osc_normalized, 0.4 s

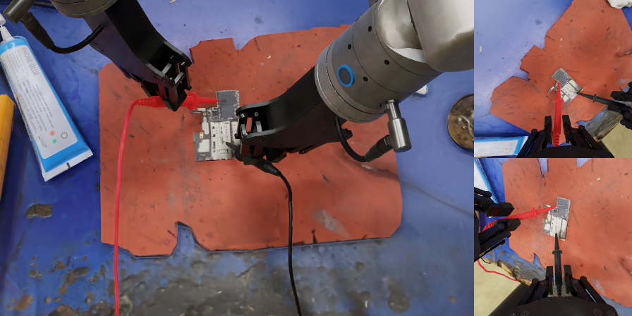R 374 -149 62, -6 48 -88, 21 -85 -48, 14. L 424 -69 65, -18 -20 -96, -55 -79 27, 15. Camera 151 -195 710, 32 10 -94, 2 -100 -10

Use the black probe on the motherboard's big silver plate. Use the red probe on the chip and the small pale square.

[0.000, 0.000, 0.000, 0.000, 0.000, 0.000, 1.00, -0.077, 0.078, 0.056, 0.006, -0.003, 0.000, 1.00]
